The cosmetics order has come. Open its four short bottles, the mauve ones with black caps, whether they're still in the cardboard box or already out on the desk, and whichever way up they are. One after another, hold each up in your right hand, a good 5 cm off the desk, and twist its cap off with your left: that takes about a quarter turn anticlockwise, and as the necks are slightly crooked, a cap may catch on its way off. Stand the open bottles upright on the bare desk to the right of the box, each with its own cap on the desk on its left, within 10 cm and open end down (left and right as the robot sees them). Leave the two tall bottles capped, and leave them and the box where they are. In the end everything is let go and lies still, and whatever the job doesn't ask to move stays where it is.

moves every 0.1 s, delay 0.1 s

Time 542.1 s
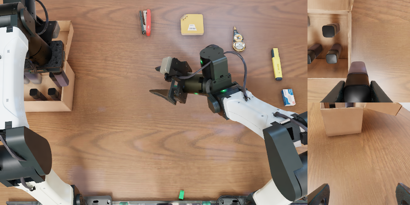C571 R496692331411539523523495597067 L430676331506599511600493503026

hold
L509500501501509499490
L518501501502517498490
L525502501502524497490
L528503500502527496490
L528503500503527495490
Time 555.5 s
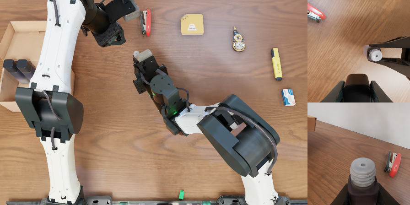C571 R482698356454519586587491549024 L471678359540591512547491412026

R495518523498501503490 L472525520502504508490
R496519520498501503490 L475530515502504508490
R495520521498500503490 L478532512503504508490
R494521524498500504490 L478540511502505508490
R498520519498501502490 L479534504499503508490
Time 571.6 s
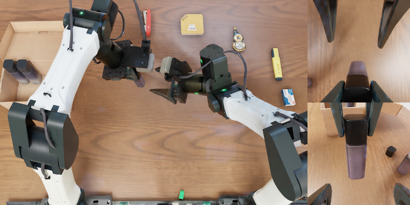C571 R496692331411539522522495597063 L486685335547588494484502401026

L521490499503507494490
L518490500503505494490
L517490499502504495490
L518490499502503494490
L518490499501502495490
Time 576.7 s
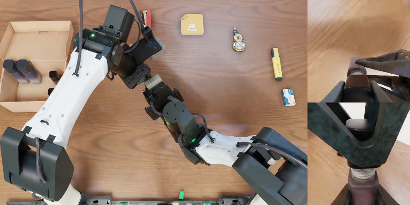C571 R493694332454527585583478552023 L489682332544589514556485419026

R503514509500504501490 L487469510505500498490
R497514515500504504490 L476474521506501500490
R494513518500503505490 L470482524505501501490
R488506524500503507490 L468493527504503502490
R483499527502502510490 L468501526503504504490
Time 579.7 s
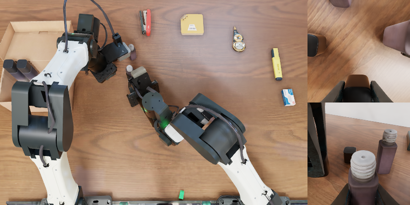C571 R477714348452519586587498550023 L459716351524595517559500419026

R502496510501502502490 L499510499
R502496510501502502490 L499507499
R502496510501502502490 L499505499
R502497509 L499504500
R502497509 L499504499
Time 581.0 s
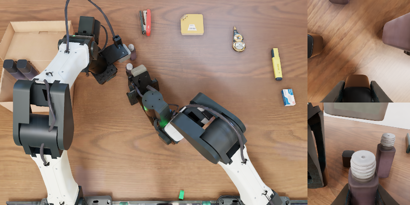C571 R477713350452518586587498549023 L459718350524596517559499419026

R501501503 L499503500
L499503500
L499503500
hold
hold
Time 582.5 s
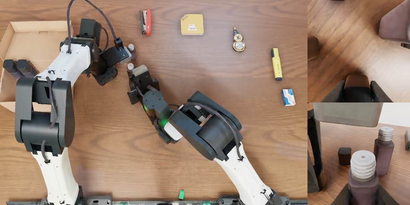C571 R477716351453517587588499548023 L459722351524596517557500418026

R500502498500499500535 L501499498500499500533
R501500498500499499535 L501496498500499500533
R507495488500500499526 L498484497500499500525
R512489478 L496473496
R517484469499497498500 L495461498
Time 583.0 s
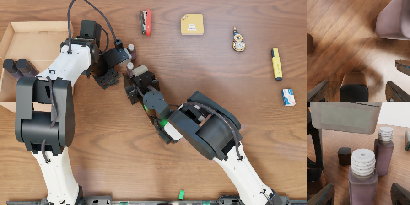C571 R480718349453518586588498548057 L459723347524596511557496418058

R516472467500494499500 L495448505506500499500
R511464470501488500500 L487439508508504499500
R509466472501483498500 L480437507509508498500
R507474475501481497500 L480444506509510498500
R508478477500481495500 L478449502509512498495
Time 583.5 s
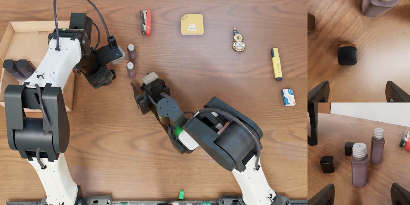C571 R485709340446520581583499556057 L454711345524597508554493416058

R507480476499479494500 L476452498509514498495
R507477474500478495500 L473452496509514498500
R507473474501478496506 L470451496510515498500
R506476473501477495506 L470453495510516498500
R506477472501477495500 L470455494510516498500
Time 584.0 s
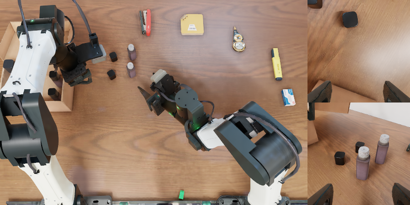C571 R490703335431528567569497572061 L442700341526596504542492409054

R506476472502477496500 L469457493510516498492
R506475471502477496500 L468459492510516498492
R506476471502477496500 L467461492510516499500
R505473471502476496500 L466465491509517499500
R503469474504476497500 L465470489509517499500
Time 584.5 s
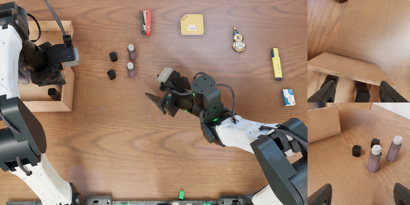C571 R496697327420539545549500587062 L427689335530595501524493403046

R499462478506477499500 L466476490508516500500
R486467484507477501500 L470492490506516500500
R475476488507478501500 L475505491504516500500
R478485491506484501500 L484508493502512500500
R478499493504489500500 L493513495501508500500
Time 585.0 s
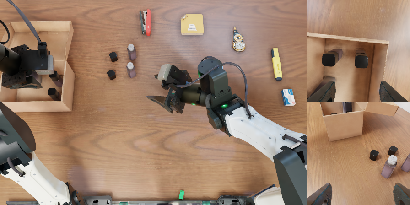C571 R494687325412539528529497596062 L415686331531595501507499400046

R477506492502492499500 L500516496500504500500
R476508493501494499500 L503517496
R481503495502496500500 L503510496
R488501496503497500500 L503507497
R493501497 L502506497
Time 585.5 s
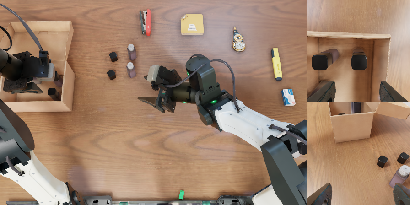C571 R488690324411540523524497597062 L415692331532595500504498400046

R494501497 L503507497
R495502496 L504505497
R495502496 L504504497
R495502495 L504502498
R495504495 L504499498
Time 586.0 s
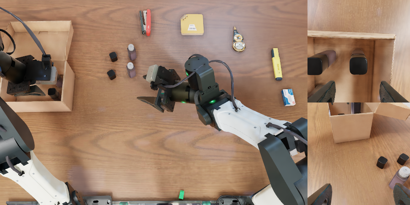C571 R487691325411539523524496597062 L415697330532595499504498400046

R496505495 L504496499
R496505494 L503495499
R496504494 L503495499
R496503493 L503495499
R496503493 L503495499
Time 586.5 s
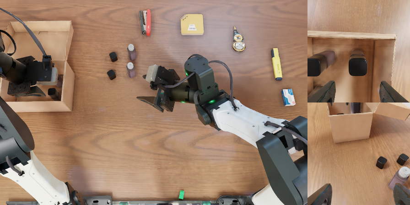C571 R487691325411539523524496597062 L415697330532595499504498400046

R496503493 L503495499
R496503493 L503495499
R496503493 L503495499
R497504494 L503495499
R499504496 L502495500
R501504497 L501495500
R501504497 L500496500
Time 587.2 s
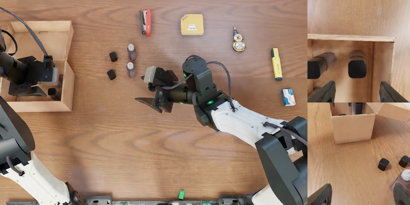C571 R486691324411539523523495597062 L416697330532595499504498400046

R501504497 L500496500
R501504497 L500496500
R501504497 L500496500
R501504497 L500496500
R501504497 L500496500
R501502498 L500497500
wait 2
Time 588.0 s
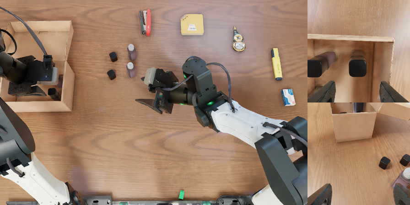C571 R486692323411539522522495597062 L416696330532595500504498400046

hold
L504509502501499501500
L509519504502498500500
L510526501
L509528498497498498500
L507523497497499498500
L506521498497499498500
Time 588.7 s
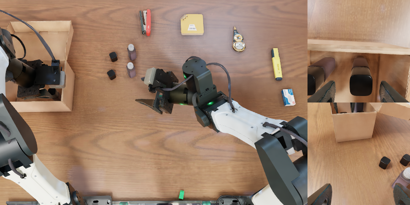C571 R486692323411539522522495597062 L419704331530595502505501400046

L504517498497499497500
L503514498497499497500
L502512499498500498500
L502511499497500498500
L502510499497500497460
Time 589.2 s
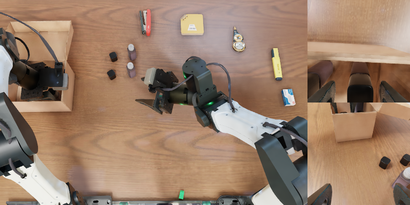C571 R486692323411539522522495597062 L419707331530595502506500400046

L502509499497500497460
L502509500498500498475
L502510500498500498475
L502510499497500497475
L501491504500500498490
L499473508502500499490
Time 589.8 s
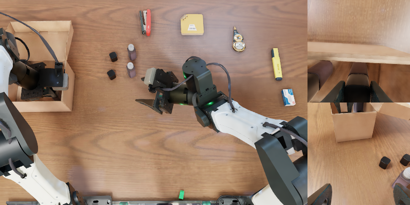C571 R486692323411539522522495597062 L419707330530595502506500400026

L497452511506500500490
L495439514511500501490
L495431512512500502490
L495428513513500502490
L509445511510502498490
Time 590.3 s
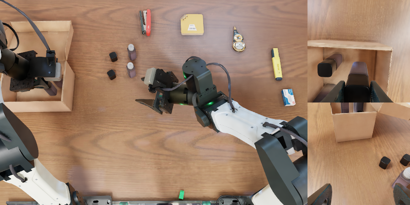C571 R486692323411539522522495597062 L419687332529596505506504400026

L524463508506504495490
L535475505503506493490
L543484505502507492490
L544490504502506492490
L546494501501505492490
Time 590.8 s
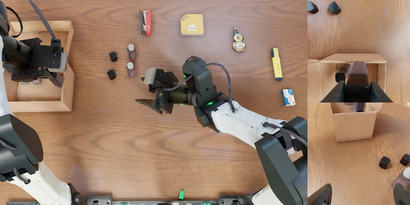C571 R486692323411539522522495597062 L431676333532594506497508400026

L535496499501503493490
L535500498500503492490
L537503498499503492490
L545505496498504491490
L536502498499503492490
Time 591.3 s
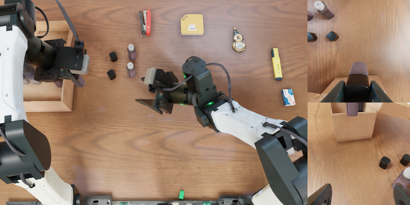C571 R486692323411539522522495597062 L445677332537593503490507401026

L536502497499502492490
L538503497499503492490
L545504495498504491490
L536502496498503492490
L535502495498502491490
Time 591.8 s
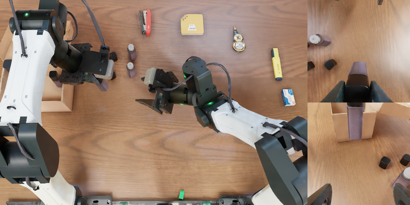C571 R486692323411539522522495597062 L460680330542591498483505402026

L537503495498502491490
L541503494497503491490
L531501495498502492490
L526500496498501493490
L523499496498500494490
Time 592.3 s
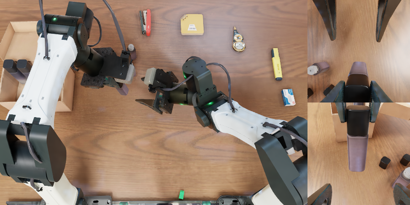C571 R486692323411539522522495597062 L473683329547588494479505402026

L524498495498501494490
L521498496498500495490
L517498497499499495490
L515497497499499496490
L514497496499499496490
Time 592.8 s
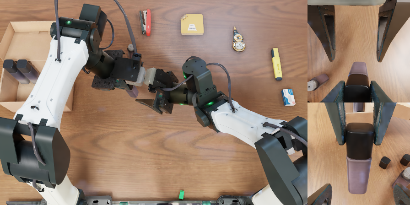C571 R486692323411539522522495597062 L480683327548587493477505403026

L513497497499499496490
L513497497499499496490
L513497497499500496490
L511497498499500496490
L508496499499500496490
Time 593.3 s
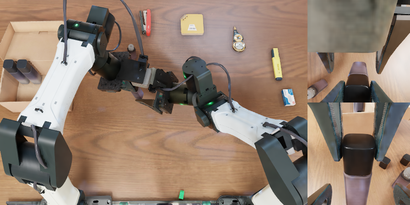C571 R486692323411539522522495597062 L483684326549587492477504403026

L505496500500499496490
L505496500500500496490
L505497500500500496490
L505497499499500496490
L505497499499500496490
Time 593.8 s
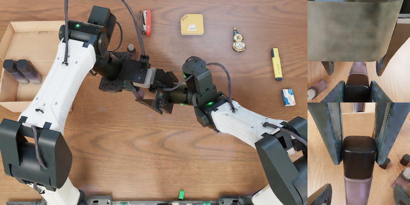C571 R486692323411539522522495597062 L484683326549587493478504403026

L505497499499500496490
L505497499499500496490
L505497499499500496490
L504497500500500497490
L503498500
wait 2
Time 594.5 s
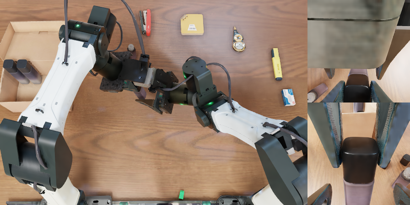C571 R486692323411539522522495597062 L485683326551586492478504402026

hold
R500500500500500500460
R500500500500500500460
R500500500500500500460
R500500501500501500475
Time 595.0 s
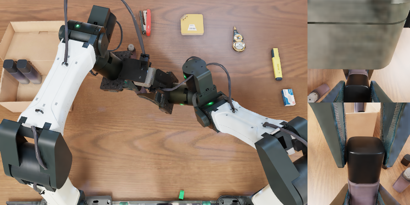C571 R486692323411539522522495597024 L485683327552585493478506403026

R500500501500501500476
R500500501500501500477
R500500501500501500477
R500500501502509500490 L500500499497492500490
R500499501504516500490 L500501500495485500490
R500499503505523500490 L499500501494478500490
R501499506505526500490 L499500502493474500490
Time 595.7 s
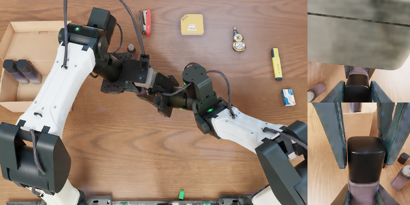C571 R486692322413538531530492595023 L485683325552585495485504401026

R501500506505527499490 L499500503492472500490
R502500507505527499490 L499500503491471500490
R503500507506528500490 L499498503491471500490
R503500507506528500490 L500496503491471500490
R504500507505529500490 L500495503491472500490
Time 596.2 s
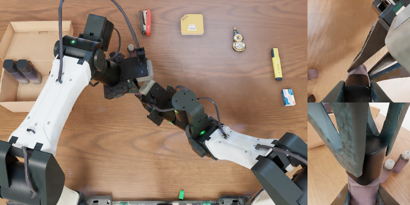C571 R485692322427534559558484580023 L483682325552585506518496402026

R506501508505529500490 L500495504492472500490
R506503507505529500490 L500495503492472500490
R506506507505529500490 L500497503492472500490
R506509507503522500490 L499496503494480500490
R504507508502514501490 L498493503496488500490
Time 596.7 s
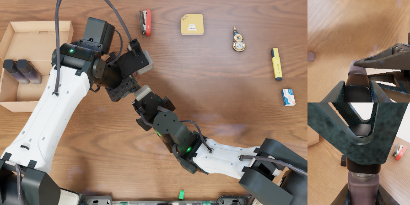C571 R486692323451530582579477556023 L483680324548586515549488414026

R502505508502508502490 L497489504498494501490
R501507507501505502490 L496484504500497501490
R503511507500505501490 L496480506
R504514506500504501490 L495480508
R500517509500506503490 L482484517504498502490
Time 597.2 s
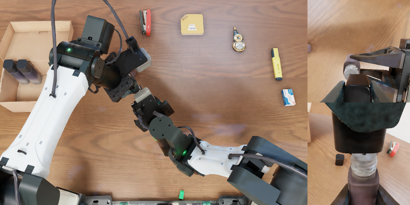C571 R486693323455527585583477551023 L482677322547587514555483418026

R496522512499507505490 L468491524504498505490
R496521512499507505490 L468496525504499505490
R492514514500508507490 L467509526503501507490
R487507518501508510490 L465521526502502509490
R485506518501508511490 L462524526502501510490
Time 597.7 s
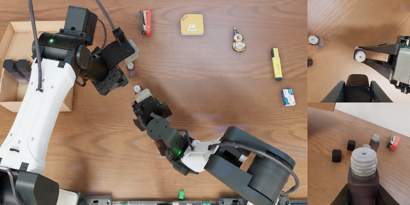C571 R486701326459525588587481546023 L474674325545588516557485419026

R485510516500508510490 L466532523502501511490
R485511516500508511490 L470540520502502511490
R485511515501508511490 L473547515500501512490
R488512512501508510490 L475554510497500512490
R491514510501508509490 L478555508498500512490
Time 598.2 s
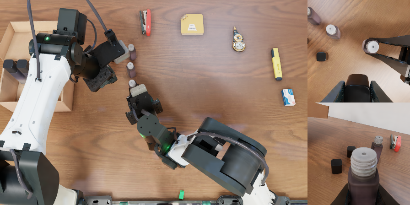C571 R481704332463520591592490539023 L466684331539590518556492418026

R492514509500507508490 L480553506497500512490
R495515507500505506490 L482554504497499512490
R496514505500504505490 L484553504497499512490
R496513503500503504490 L485550502497499511490
R496513503500503503490 L487544501497500509490
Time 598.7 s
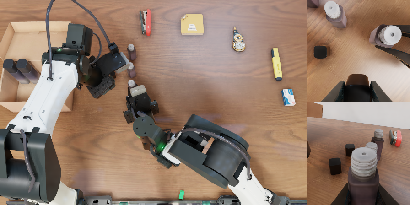C571 R480709334467518593594496534023 L462700333532593519557497418026

R495511503501502503490 L490538501497500508490
R495510503501502502490 L491533501497500507490
R495510502 L491530501497500506490
R495507502 L491524501497500505490
R495505502 L492522501498500505490
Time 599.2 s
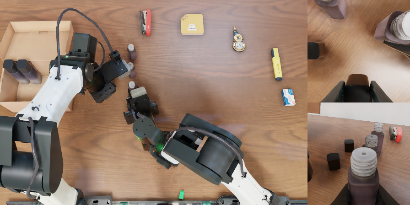C571 R479712334468518593594496533023 L462710333529594518557498418026

R496504503 L492521501498500505490
R496504503 L492523500498500505490
R496504503 L492523501497500505490
R496504503 L492524500497500505490
R496504503 L492522501498500505490
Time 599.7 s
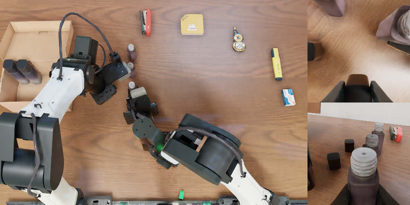C571 R479712334468517593594497533023 L462713333529594518557498418026

R497504501 L492519500498500505490
R498502500 L492516500498500505490
L492515501498500505490
L492514501498500505490
L492514501498500505490
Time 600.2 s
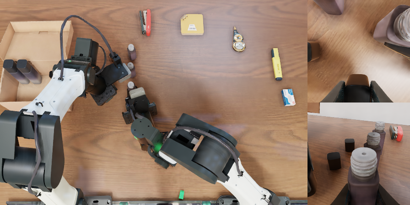C571 R479713334469517593595497532023 L462715333529594518557498418026

L492514501498500505490
L492514501498500505490
L492514501498500505490
L493512501498500505490
L495507501499500503490
L497502502
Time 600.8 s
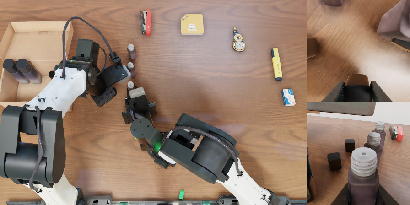C571 R478713334469517594595498532023 L460718333526595516558498418026

L498500502
L498500502
L498500502
L499500502
L498500502
L499500502
L499500502
L499500502
L499500502
L499500502
R500505500 L499504502
R500510500 L499508502
R501513500 L499510501
R501513500 L499512497
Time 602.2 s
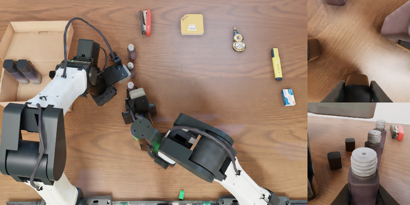C571 R478715334469516594595498532023 L460719334525595517557500418026

R500507500 L498509496
R500502500 L498506496
R501500500499500500535 L499500497499500500533
R501497500499500500535 L499497497499500500533
R504492489500499500526 L497486496499500500525
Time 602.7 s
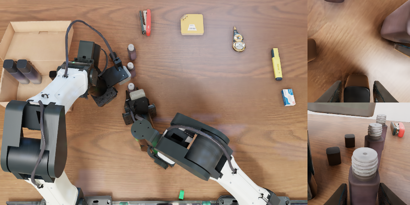C571 R478717334469516594595499532056 L460721334525595517557500418058

R508487477 L495474495
R512482469499496498500 L494461500
R513474469500494499500 L495449509507499499500
R514470476499488499500 L488443513509491499500
R514473479498481497500 L481445512508483500500
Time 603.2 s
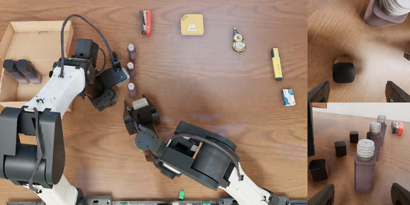C571 R481713325465518592593497536057 L459714329524597510557495418058

R508480486498483497500 L483458510506484500500
R508482488498480495500 L478461511506481500500
R511484486498477493500 L473461509504478500500
R510486488499481494500 L476465509504481500500
R507482487499478495505 L474462512506479500493
